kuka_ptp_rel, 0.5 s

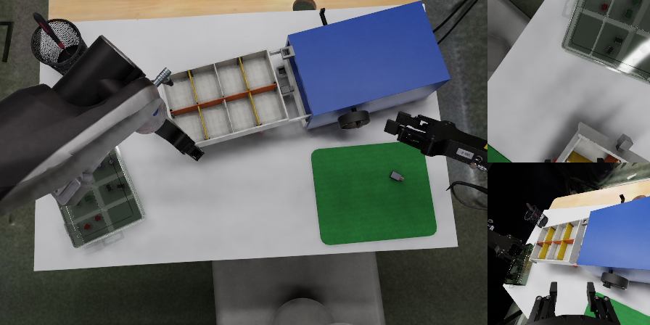R joints 20 81 -56 -127 102 4 1, 355 -100 203, 52 74 -42, 41 -65 -64, 39. L joints -100 58 119 -101 98 -59 16, 368 238 139, -3 -20 -98, 73 66 -16, 60. Camera 204 146 816, 17 -1 -98, -6 -100 0

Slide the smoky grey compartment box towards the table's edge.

R: GRIP(40.8)
L: PTP_REL {A1 1.72, A2 29.39, A3 0.93, A4 -15.56, A5 -40.35, A6 7.95, A7 -46.53}
L: GRIP(60.2)
